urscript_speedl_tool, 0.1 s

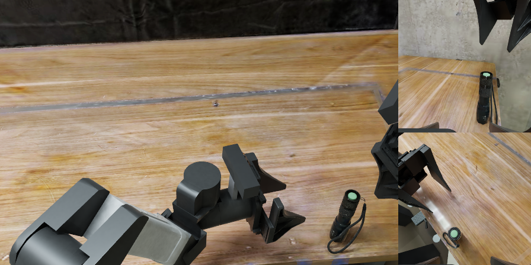R 306 582 472, -50 77 40, 58 -5 81, 73. L 159 684 496, 95 4 31, 31 0 -95, 74. Camera 769, 0 71 70, 100 1 0

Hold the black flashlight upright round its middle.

speedl(in_tool([-0.005, -0.001, 0.013, 0.09, 0.01, -0.15]), a=5) # right
rq_move(4) # right
speedl(in_tool([-0.006, 0.010, 0.051, -0.32, 0.08, 0.04]), a=5) # left
rq_move(1) # left
